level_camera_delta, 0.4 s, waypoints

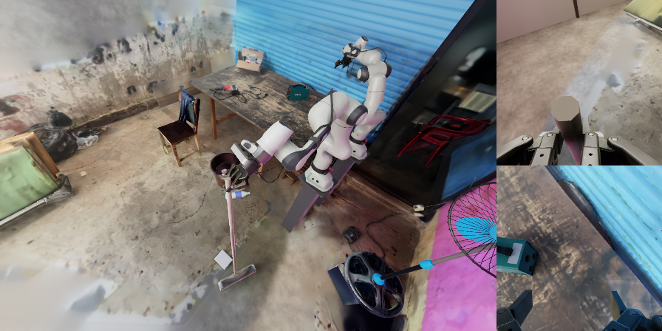R 1009 689 2016, -9 88 47, 98 -1 20, 88. L -36 651 433, -63 65 -42, -43 15 89, 23. Camera 1109, 6 75 65, 100 -8 0

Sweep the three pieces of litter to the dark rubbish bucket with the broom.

R500500501499499500500 L504480502498502501477
